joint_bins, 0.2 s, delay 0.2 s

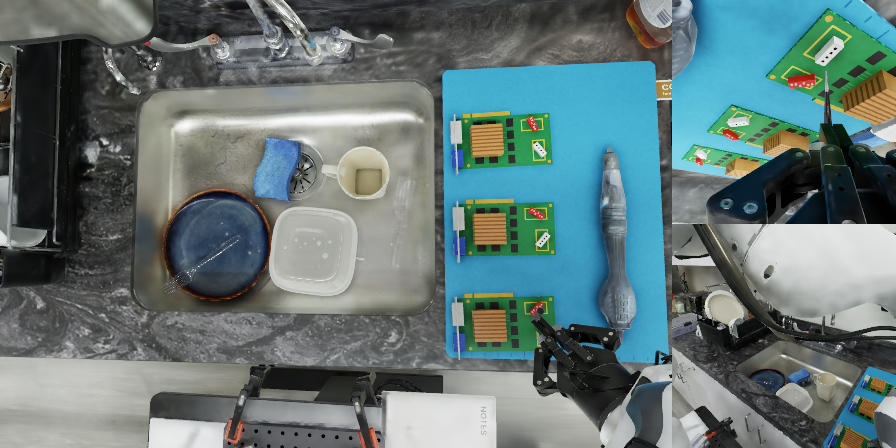R joints -39 15 -24 -127 54 118 -136, 361 -379 75, 51 39 -76, -59 81 1, 4. Camera 444 -185 865, 8 13 -99, 2 -99 -13

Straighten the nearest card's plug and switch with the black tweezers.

129 132 130 133 130 128 130 0
